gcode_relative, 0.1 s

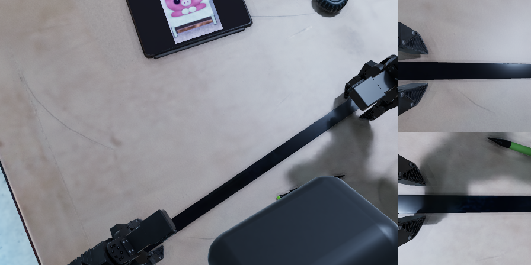R 262 -368 19, -3 21 -98, 99 15 0, 48. L 185 157 21, 5 -33 -94, -99 -15 0, 47. Camera 139 69 1059, 20 -9 -98, -43 -90 0

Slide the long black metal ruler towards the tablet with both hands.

T1 G91 G1 X0.0 Y0.0 Z-2.4 A0.0 B0.0 C0.0 S46.3
T2 G91 G1 X-0.4 Y0.0 Z-2.7 A0.0 B-0.1 C0.0 S46.2
